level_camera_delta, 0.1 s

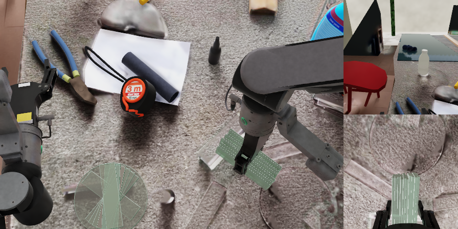R 150 778 249, 6 99 -10, -63 -4 -78, 47. L -266 682 384, -17 24 96, 98 -1 18, 70. Camera 816, 0 92 40, 100 0 0

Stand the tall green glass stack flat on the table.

R494490503490508510487
